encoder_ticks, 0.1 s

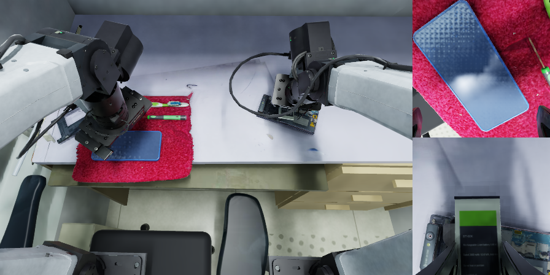R joints 9 100 59 -22 8 16, 395 -193 57, 46 -7 -89, -16 -99 0, 35. L joints -15 89 64 -63 -9 -74, 272 184 101, 8 14 -99, 85 -52 -1, 92. Camera 55 -3 569, 41 2 -91, 2 -100 -1
2149,3185,2716,1793,2142,2232,35,1873,3064,2780,1335,1942,1210,92

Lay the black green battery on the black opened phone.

2101,3148,2630,1843,2176,2285,24,1873,3064,2780,1335,1942,1210,92
